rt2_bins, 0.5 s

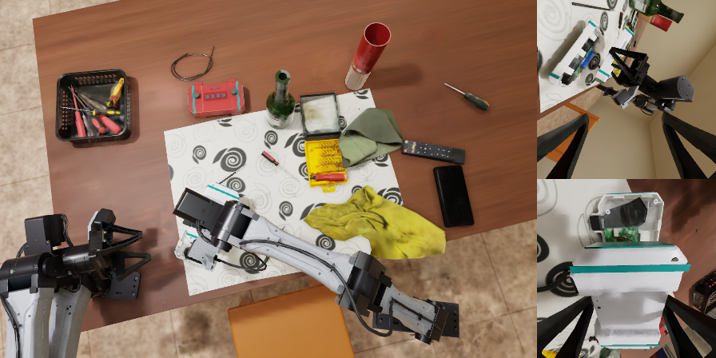R 178 124 87, 10 30 -95, 25 91 32, 89. L 97 256 175, 30 -93 -20, 46 -5 89, 97. Camera 102 -18 946, 22 2 -98, 10 -99 0

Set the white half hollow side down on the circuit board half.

0 102 139 121 130 129 127 51 128 128 128 128 129 128 0
